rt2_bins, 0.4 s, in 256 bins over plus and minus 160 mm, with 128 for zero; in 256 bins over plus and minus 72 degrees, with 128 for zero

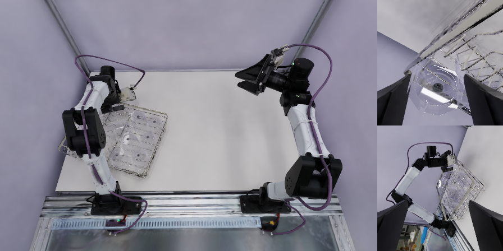R 363 -181 370, 55 83 -7, 31 -29 -91, 90. L 443 407 118, 31 26 -91, -88 -28 -38, 73. Camera -177 5 960, 51 0 -86, -1 -100 -1

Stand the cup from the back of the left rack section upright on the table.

0 128 128 128 128 128 128 0 115 128 199 129 106 129 164
